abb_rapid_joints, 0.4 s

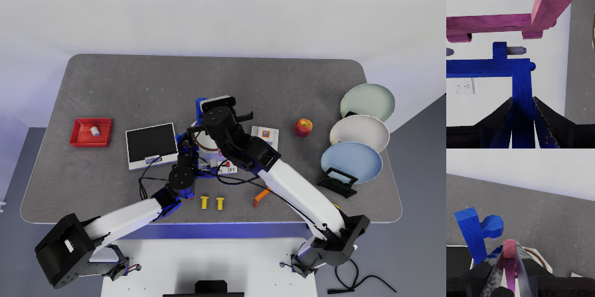R joints 50 97 107 -42 30 17, 383 -8 341, 84 21 -50, 25 -97 1, 10. L joints -51 87 43 43 -48 91, 362 64 245, 100 -6 -4, -4 2 -100, 18. Camera -1 -6 942, 41 -4 -91, -2 -100 3
T_ROB_R: MoveAbsJ [49.9,97.3,106.6,-42.4,29.9,16.6], vmax, fine, tool0;
T_ROB_R: g_MoveTo 9.8;
T_ROB_L: MoveAbsJ [-50.6,86.6,43.3,42.7,-47.7,90.5], vmax, fine, tool0;
T_ROB_L: g_MoveTo 17.8;

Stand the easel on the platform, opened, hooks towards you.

T_ROB_R: MoveAbsJ [49.8,97.4,106.7,-42.6,29.9,16.8], vmax, fine, tool0;
T_ROB_R: g_MoveTo 0.0;
T_ROB_L: MoveAbsJ [-52.1,89.5,45.8,45.8,-48.0,91.6], vmax, fine, tool0;
T_ROB_L: g_MoveTo 0.0;
